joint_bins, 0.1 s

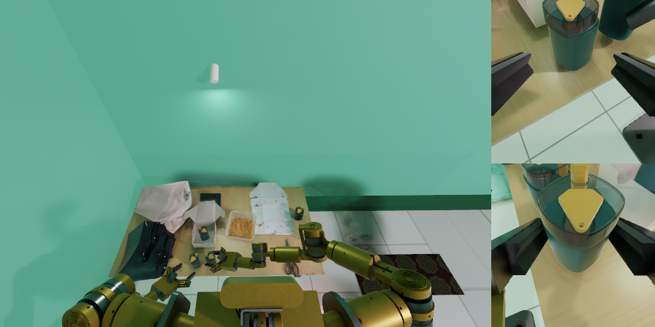R joints -38 110 -6 -37 30 21 37, 348 228 59, 30 71 -64, 92 -39 0, 62. L joints 131 72 -67 -107 43 19 -48, 292 346 62, 66 -38 -65, -50 -86 0, 80. Camera -117 34 1333, 69 -1 -72, -1 -100 0

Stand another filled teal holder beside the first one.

126 130 127 134 130 124 126 59 128 128 128 128 128 128 128 223
